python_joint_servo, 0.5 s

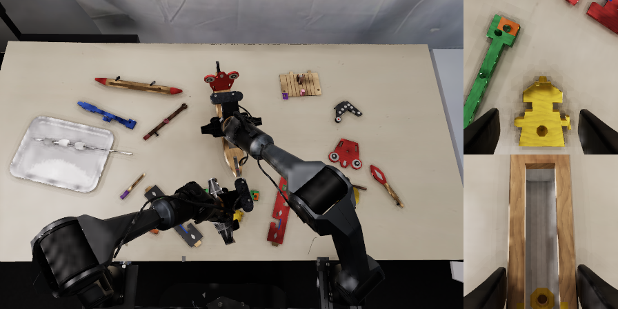R joints 39 126 -87 -23 32 48, 428 -6 50, 50 9 -86, 18 -98 0, 54. L joints -58 99 -50 -15 28 28, 167 -12 54, 8 -33 -94, -96 -29 2, 58. Camera 7 2 933, 34 -2 -94, 0 -100 2
right.servo_j([0.679, 2.199, -1.523, -0.404, 0.556, 0.835])
right.gripper.move(0.054)
left.servo_j([-1.008, 1.725, -0.871, -0.257, 0.485, 0.484])
left.gripper.move(0.058)

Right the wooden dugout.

right.servo_j([0.631, 2.126, -1.398, -0.174, 0.429, 0.372])
right.gripper.move(0.013)
left.gripper.move(0.057)
